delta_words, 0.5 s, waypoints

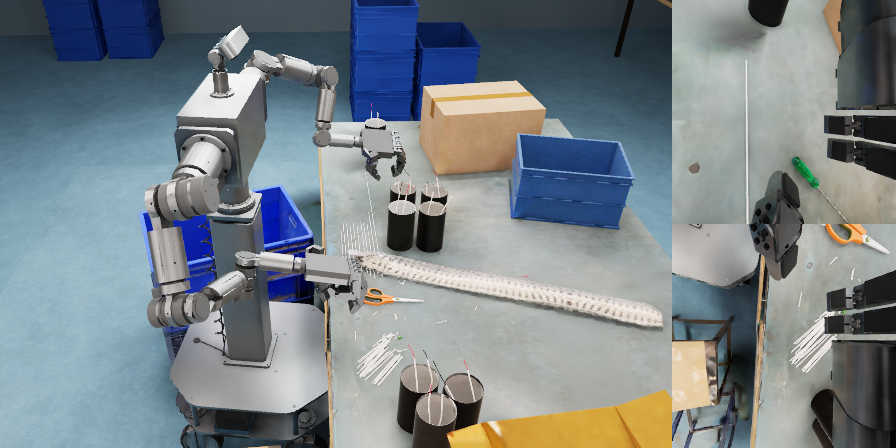R -1 1180 1337, -5 99 -15, -76 6 65, 60, tips -107 -41 149, -134 -103 149, -113 -124 151, -52 -80 41, -34 -101 42. L 189 1208 2128, -5 98 18, 73 -9 67, 59, tips -107 49 146, -129 111 146, -105 129 147, -46 83 40, -29 104 40. Camera 1325, 0 56 83, 100 0 0

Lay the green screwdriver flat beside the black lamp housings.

done
